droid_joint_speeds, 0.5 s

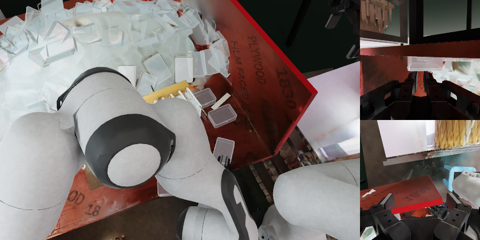R joints -4 -46 -11 -137 -8 91 34, 287 -416 431, -1 0 -100, -100 -1 1, 85. L joints -52 43 -31 -140 132 85 -30, 219 -181 37, 87 -46 -17, 47 88 0, 12. Camera -111 29 900, 50 -11 -86, -22 -98 0

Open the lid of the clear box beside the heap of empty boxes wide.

[0.00, 0.00, 0.00, 0.00, 0.00, 0.00, 0.00, 0.00, -0.01, 0.00, 0.00, -0.01, 0.00, -0.01, 0.00, 1.00]
